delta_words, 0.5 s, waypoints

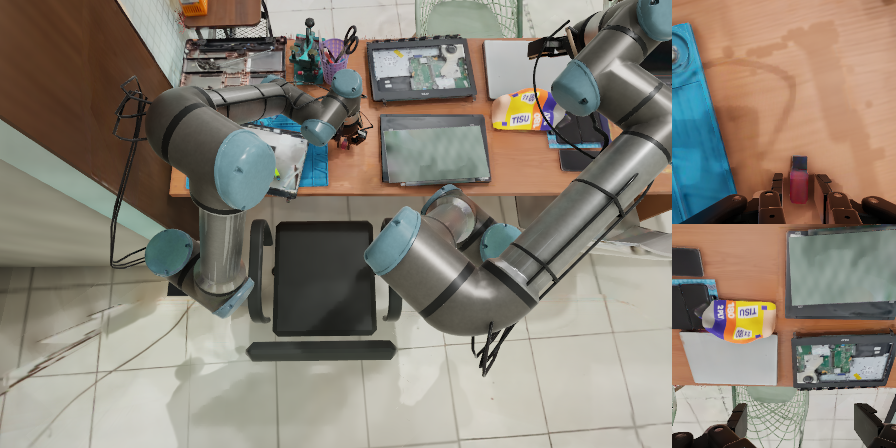R 462 693 586, 2 87 50, -100 3 -1, 87. L 27 1120 601, 0 100 0, 97 0 -24, 29. Camera 1136, 0 96 29, 100 0 0

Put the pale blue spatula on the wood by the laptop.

L up 37 away 1 open 1
